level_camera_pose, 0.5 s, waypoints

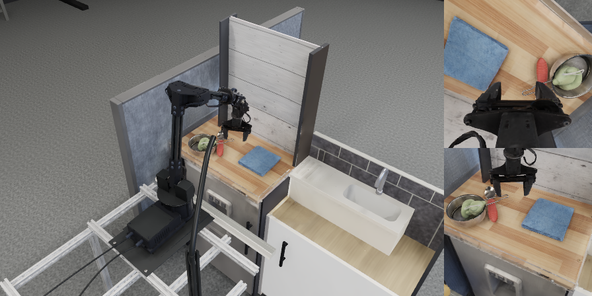R 47 821 1048, -2 99 12, -99 -4 16, 56. Camera 902, 0 64 77, 100 0 0
R512705512498599512401496516056

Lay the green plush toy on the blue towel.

R489709518499600503410500456056
